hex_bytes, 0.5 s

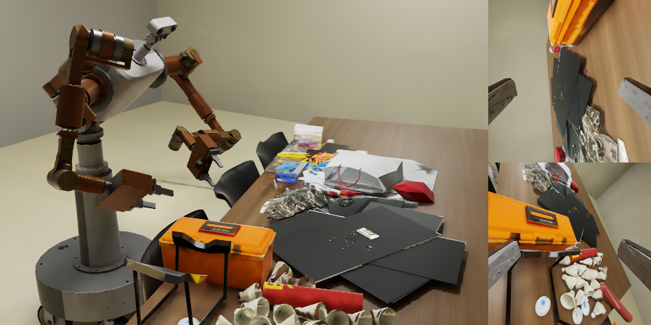R -230 574 1281, 78 41 47, 62 -62 -48, 84. L -104 697 1779, 53 38 -76, -34 92 22, 84. Base. Camera 902, 0 34 94, 100 0 0

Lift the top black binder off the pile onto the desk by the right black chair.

80080080080080080000A8008008008008008000109367DD806
